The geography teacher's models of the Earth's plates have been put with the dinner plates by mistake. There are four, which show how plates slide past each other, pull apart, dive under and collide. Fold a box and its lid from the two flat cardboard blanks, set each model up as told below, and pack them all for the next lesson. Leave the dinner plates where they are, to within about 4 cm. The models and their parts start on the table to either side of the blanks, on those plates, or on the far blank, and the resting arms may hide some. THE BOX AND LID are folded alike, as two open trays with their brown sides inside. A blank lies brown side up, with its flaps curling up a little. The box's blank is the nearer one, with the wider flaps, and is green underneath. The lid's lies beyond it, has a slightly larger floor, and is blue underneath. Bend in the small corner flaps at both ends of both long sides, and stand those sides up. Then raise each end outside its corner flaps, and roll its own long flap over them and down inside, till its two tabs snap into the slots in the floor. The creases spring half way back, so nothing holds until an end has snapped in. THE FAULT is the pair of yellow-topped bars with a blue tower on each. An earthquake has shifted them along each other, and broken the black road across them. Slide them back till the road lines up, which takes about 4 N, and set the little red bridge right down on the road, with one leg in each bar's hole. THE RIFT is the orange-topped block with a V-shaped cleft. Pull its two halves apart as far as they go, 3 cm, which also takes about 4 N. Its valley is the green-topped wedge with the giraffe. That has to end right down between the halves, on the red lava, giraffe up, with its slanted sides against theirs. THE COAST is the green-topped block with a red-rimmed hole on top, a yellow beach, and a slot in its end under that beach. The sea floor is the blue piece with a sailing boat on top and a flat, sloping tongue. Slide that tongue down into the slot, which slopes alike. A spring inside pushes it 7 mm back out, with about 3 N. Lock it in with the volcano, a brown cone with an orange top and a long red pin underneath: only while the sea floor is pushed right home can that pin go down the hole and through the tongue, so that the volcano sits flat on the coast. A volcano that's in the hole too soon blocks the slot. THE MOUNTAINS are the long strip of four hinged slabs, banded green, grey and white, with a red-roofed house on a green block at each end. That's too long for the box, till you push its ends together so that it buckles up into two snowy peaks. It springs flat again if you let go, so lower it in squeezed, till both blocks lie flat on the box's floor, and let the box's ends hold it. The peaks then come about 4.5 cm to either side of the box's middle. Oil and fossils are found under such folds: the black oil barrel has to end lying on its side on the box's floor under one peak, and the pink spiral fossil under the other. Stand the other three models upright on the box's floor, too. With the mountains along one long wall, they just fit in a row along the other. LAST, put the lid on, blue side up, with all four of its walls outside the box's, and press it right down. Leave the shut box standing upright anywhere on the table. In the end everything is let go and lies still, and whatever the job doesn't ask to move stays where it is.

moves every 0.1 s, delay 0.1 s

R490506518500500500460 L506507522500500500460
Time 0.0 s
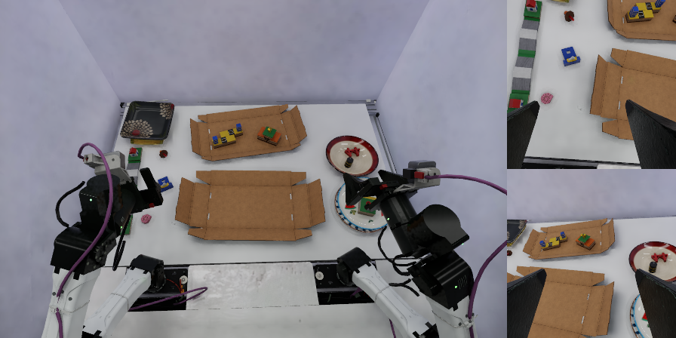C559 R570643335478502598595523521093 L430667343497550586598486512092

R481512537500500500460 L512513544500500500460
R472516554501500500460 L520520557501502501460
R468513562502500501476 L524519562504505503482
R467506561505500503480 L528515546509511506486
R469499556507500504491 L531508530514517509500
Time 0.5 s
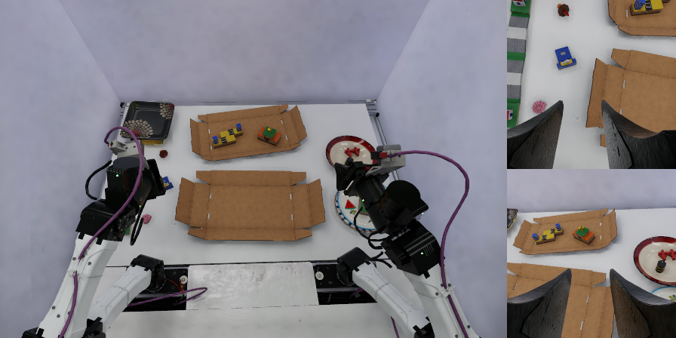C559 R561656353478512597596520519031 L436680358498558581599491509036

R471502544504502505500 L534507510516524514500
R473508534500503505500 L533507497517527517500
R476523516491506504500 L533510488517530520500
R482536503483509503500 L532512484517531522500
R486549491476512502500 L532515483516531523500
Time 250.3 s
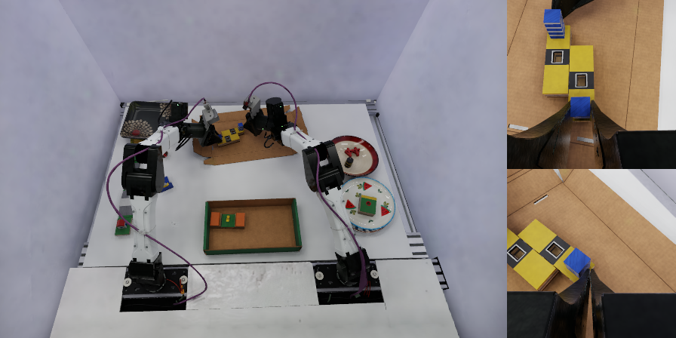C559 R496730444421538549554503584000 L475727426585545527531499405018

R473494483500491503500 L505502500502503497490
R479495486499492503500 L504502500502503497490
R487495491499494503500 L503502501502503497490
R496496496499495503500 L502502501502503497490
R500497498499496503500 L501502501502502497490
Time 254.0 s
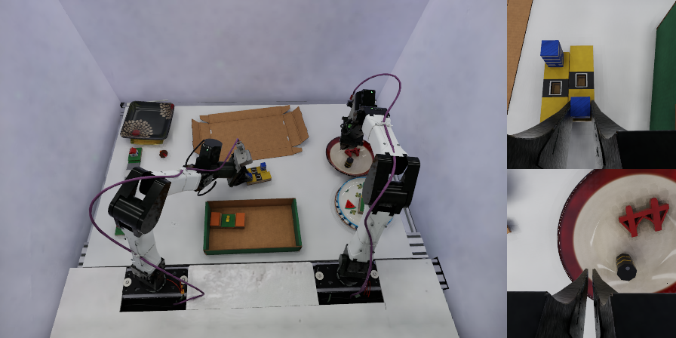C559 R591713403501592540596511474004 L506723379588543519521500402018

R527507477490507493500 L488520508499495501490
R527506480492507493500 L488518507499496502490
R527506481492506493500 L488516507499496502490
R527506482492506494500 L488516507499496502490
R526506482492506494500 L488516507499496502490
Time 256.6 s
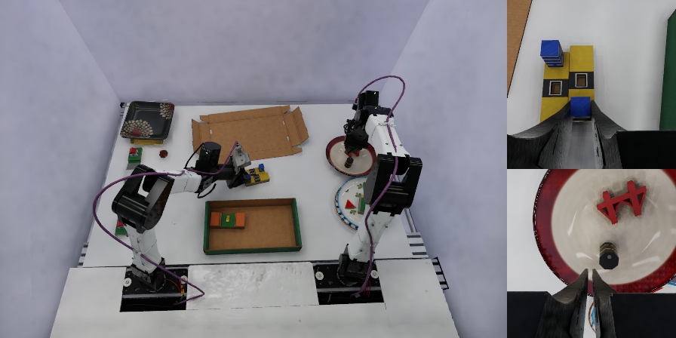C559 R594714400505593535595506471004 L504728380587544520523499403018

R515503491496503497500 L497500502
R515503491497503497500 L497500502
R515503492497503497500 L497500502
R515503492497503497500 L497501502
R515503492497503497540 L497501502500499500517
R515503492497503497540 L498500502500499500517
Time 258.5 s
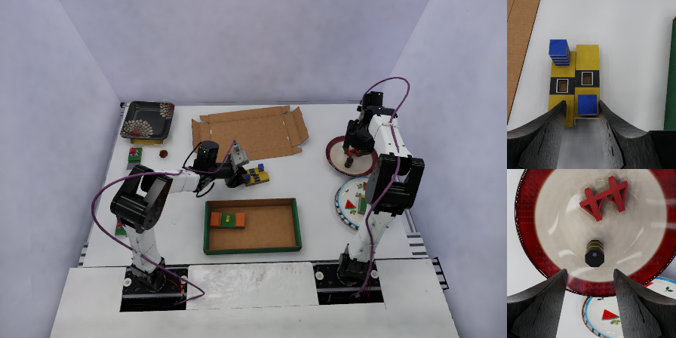C559 R598714398508594533594504467047 L502726381587544523526500403034

R500502498 L492451492
R501507495497500500500 L496461495489495503500
R502511492494500500500 L500472498480488506500
R501516492494500500500 L502485498472481508500
R501520493494500500500 L501494495466476510500
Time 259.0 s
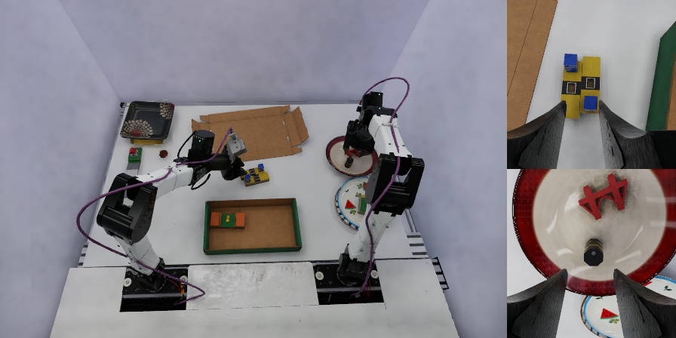C559 R598715397508595530595502468047 L501712384584547526534493406034

R501521495496500500500 L502499492464473511500
R501521497 L501502493463471512500
R501523499 L500507494463469513500
R502523502 L498512493463468514500
R502521502 L497512491464467515500
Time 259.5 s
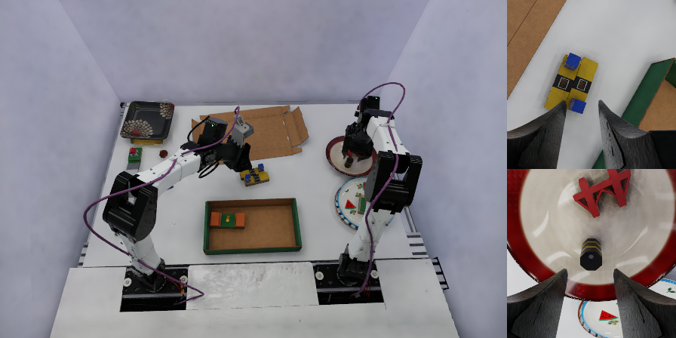C559 R598720396508596527595501468047 L504710386572563530558469425034

R502519502 L497510491466466516500
R502517502 L497507491470464516500
R502517503 L497506491472463517500
R501515501 L495507490475462518500
R501512500 L495506490477461519500
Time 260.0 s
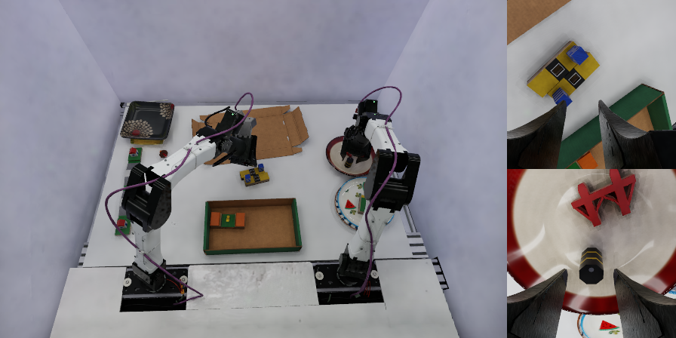C559 R598724397508596527595501468047 L507712389549582530586460469034

R501510499 L493507490480460521500
R501508500 L491506489482459522500
R501508499 L488506489486458523500
R501508499 L485507487488458524500
R501508499 L482509486492460525500
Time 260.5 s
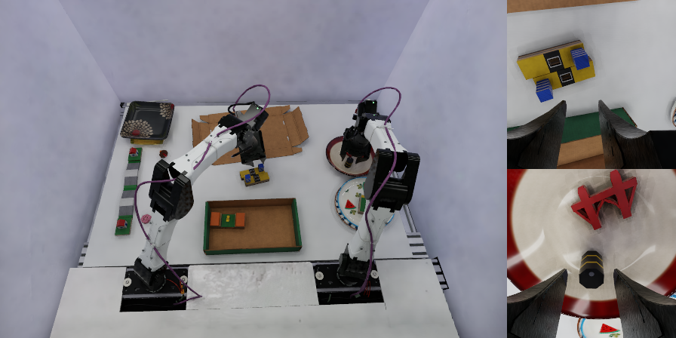C559 R598725397508596528595501468047 L510713391520593530595474516034

R501508498 L481510486494462525500
R501508499 L482514487496469523500
R501508499 L483516488497476520500
R501508498 L480512487497484517500
R501508498 L478506486497490514500
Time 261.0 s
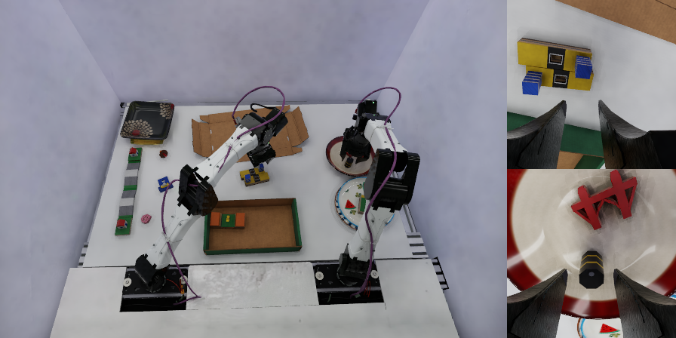C559 R598725397508596528595501468047 L512719392496595530587489547034

R501508499 L478498487498494511500
R501508498 L481494489499497509500
R501508498 L483494490499498508500
R501508498 L486487492500499506500
R501508498 L487485493501499506500
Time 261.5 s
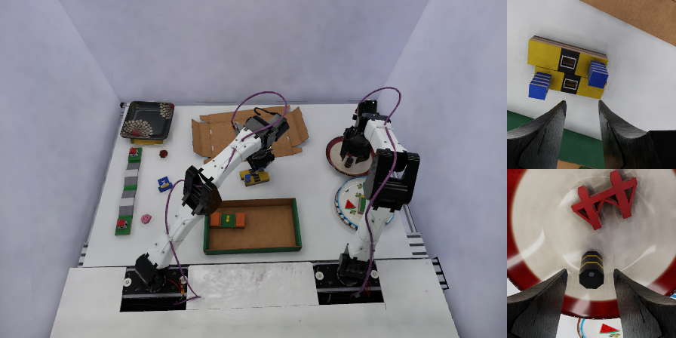C559 R598725397508596528595501468047 L509723390490596527586494551034

R501508498 L487486493501499506500
R501507499 L487486493501499506500
R501505500 L487487493501499506500
R501502501 L487487493500499506500
L487487492500499506500
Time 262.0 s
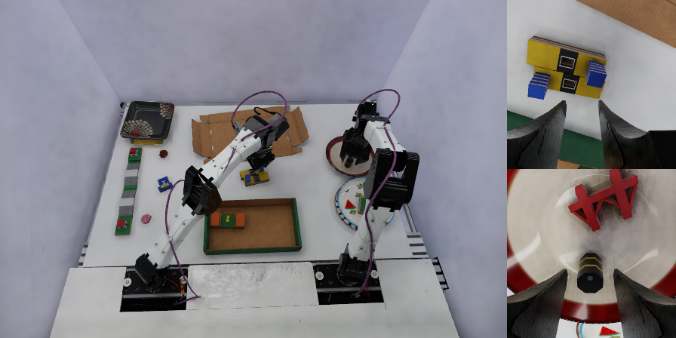C559 R598727397508596527595501468047 L510722391491596528586493551034

L487488492500499506500
L485495491499499508500
L485496490498499508500
L484496490498499508500
L485496490498499508500
L485496491499499508500
L485496491499499508500
L485496491499500508500
L485496490498500508500
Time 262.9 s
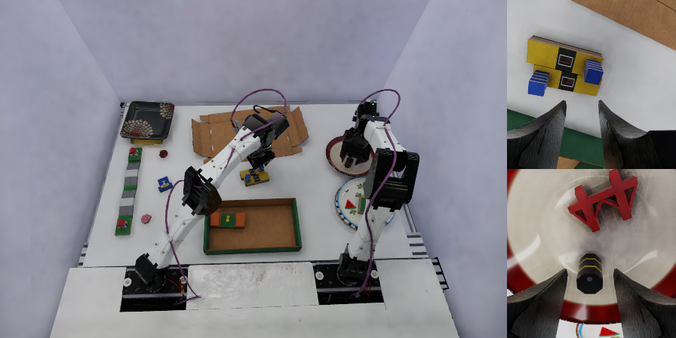C559 R598727397508596527595501468047 L510721391491595529585492552034

L486494491499500507500
L487492492499500507500
L487492492499500507500
L487492492500500506500
L485496490498500508500
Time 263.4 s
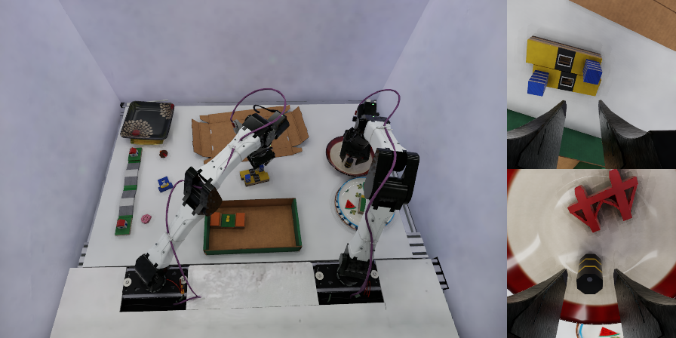C559 R598727397508596527595501468047 L510720391492595530585491551034

L484498489498500508500
L489487494501500505500
L489488493501500505500
L489486494501500505500
L489486494501500505500
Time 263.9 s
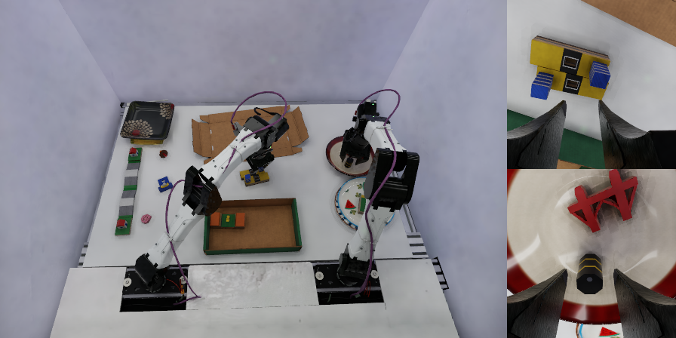C559 R598727397508596527595501468047 L509723390489596527586495552034

L489485494501500505500
L488485493501500505500
L488486493501500505500
L487488492500500506500
L488487493500500505500
L489485493501500505500
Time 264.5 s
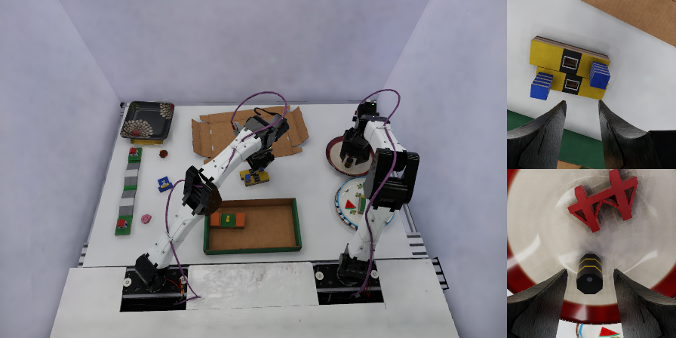C559 R598727397508596527595501468047 L509723390489596527586495552034

L489485493501500505500
R500500500500500500460 L489487493506500508474
R500500500500500500460 L489489494510499510474
R499500500500500500464 L490491494513499511482
R499500499500500500478 L494484498517500509500
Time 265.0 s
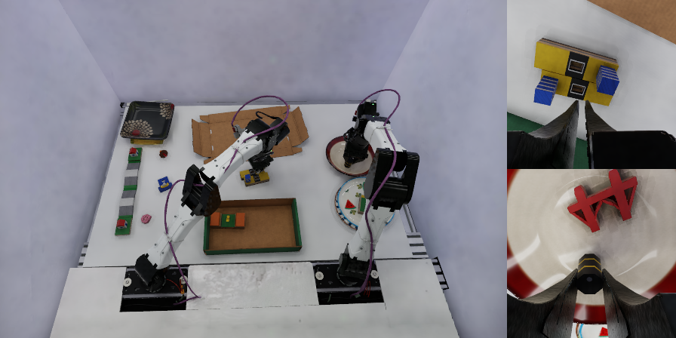C559 R598727397508596527595501468024 L507727389484595527586500551006

R499500499500500500478 L495482504517499506500
R499500499500500500477 L493482507515499505500
L491485509511498503500
L489489508508498503500
L488490505506498503500
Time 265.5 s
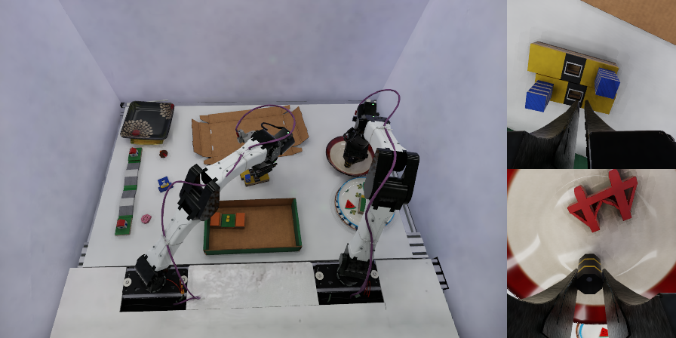C559 R598727397508596527595501468024 L509730389480591537586498550006

L488488505506498503500
L488486504505499503500
L488485504505499503500
L487488503504499504500
L487491503504499504500
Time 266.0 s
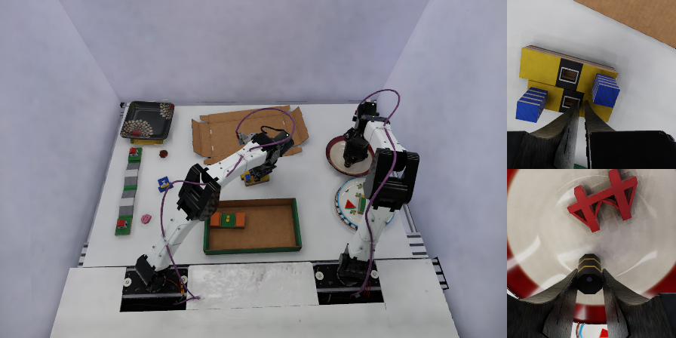C559 R598727397508596528595501468024 L509732390481590539586496550006

L487491502503499504500
L487491502503499505500
L487491502503499505500
L487491502503499505500
L487491501502499505500
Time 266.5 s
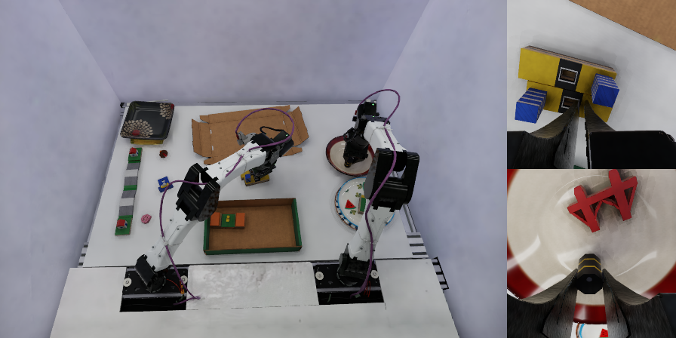C559 R598727397508596528595501468024 L509732390482590540586495550006

L487491501502499505500
L487491501502499505500
L487491501502499505500
L487491501502499505500
L487491501502499505500
L487491500502499505500
L488492499501499505500
L490492499501500503500
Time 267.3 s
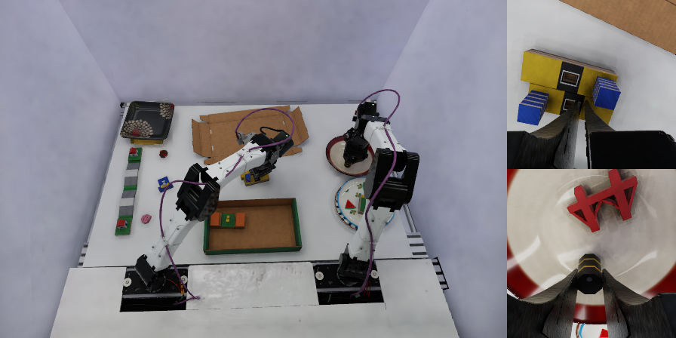C559 R598727397508596528595501468024 L508732391480588542586496551006

L492492498
L493492497
L495492498
L495492498
L495492498
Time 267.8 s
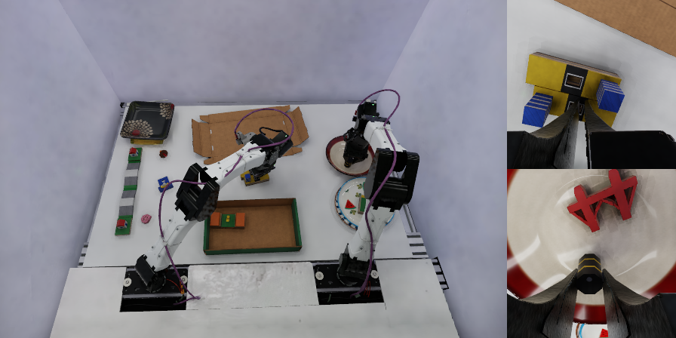C559 R598727397508596528595501468024 L507732391479588542586496551006

L495492498
L495492498
L495492498
L496492498
L496492498
L496492498
L497492498
L497492497
L497490497499500501533
L497488497499500501533
L498488498500500501524
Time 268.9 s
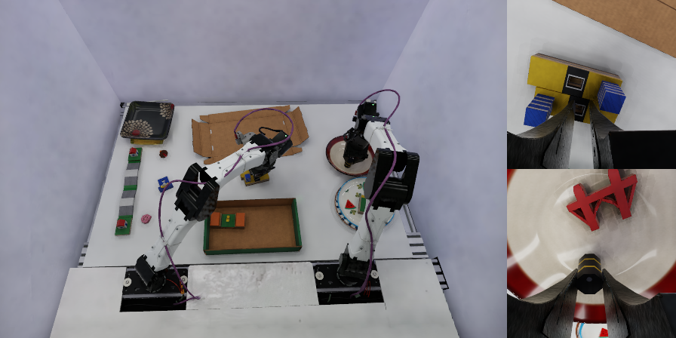C559 R598727397508596528595501468023 L506732391478588542586497551036

L499489498
L500489499
L501489500
L501489500
L501489500
L501489500
L501489500
L501489500
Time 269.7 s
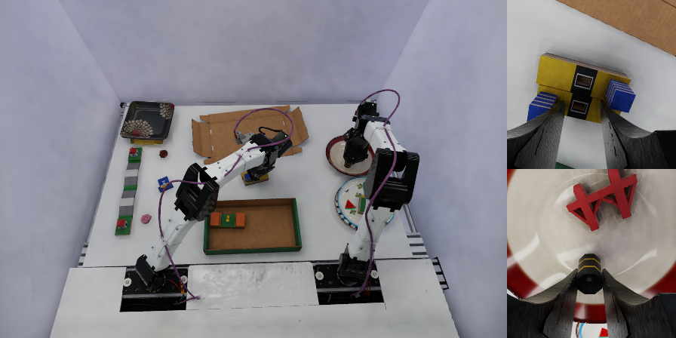C559 R598727397508596527595501468023 L506732390477588542586498551037

L502489501
L502489501
L502489501
L502490501
L502490501
L502490501
L502490501
L502490501
L502490501
L502491501
L502491501
L502491501
L502492501
L502492501
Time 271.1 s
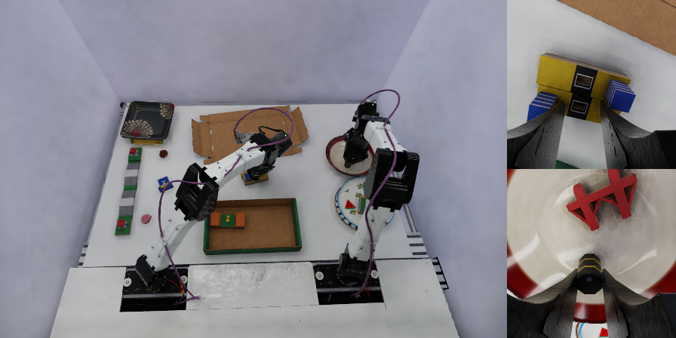C559 R598727397508596527595501468023 L506731390477588542586498551037

L502493501
L501494500
L501494500
L501494500
L501494500
L501494500
L501497500500500499505
L501500500500500499505
L501500500500500499505
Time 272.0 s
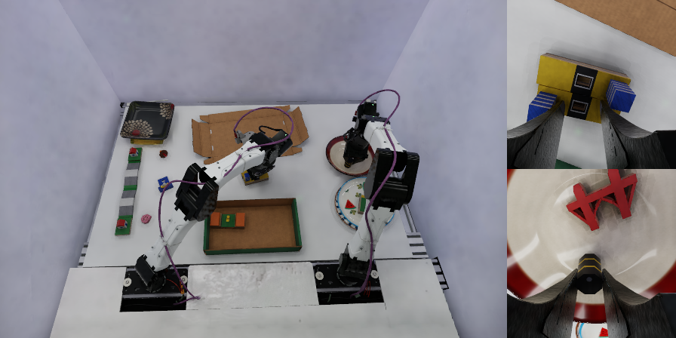C559 R598727397508596527595501468023 L506731390477588542586498551039

hold
hold
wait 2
L500500500500500500488
L500500499500500500488
L500500499500500500490
